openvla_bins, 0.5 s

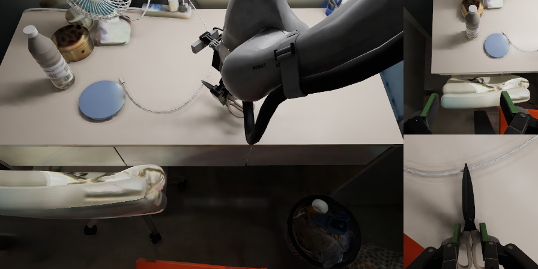R 69 -106 781, -8 42 91, 69 -64 35, 32. L -445 -93 395, 0 -5 100, 100 0 0, 90. Camera 1445, -1 -46 -89

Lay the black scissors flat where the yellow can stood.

171 141 120 130 149 167 28 128 128 128 128 128 128 253
